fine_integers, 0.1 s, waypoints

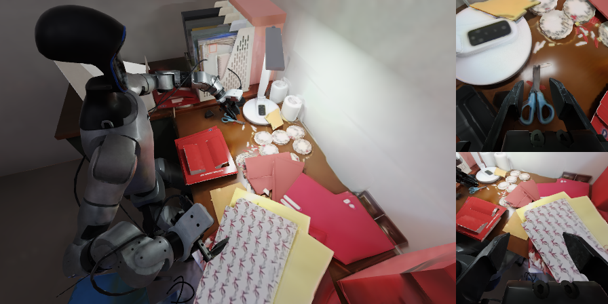R 160 -282 181, 75 33 -58, 37 -93 -5, 82. L 386 191 38, 50 -44 -75, -66 -76 0, 37. Camera 150 -427 647, 18 57 -80, 95 -30 0
15975,-28236,18067,-25765,-4518,-13090,8220,38579,19144,3817,25486,-9494,9698,3745

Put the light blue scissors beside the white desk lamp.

15974,-28239,18069,-25767,-4519,-13091,8220,38339,19031,2587,25558,-9448,9581,3619
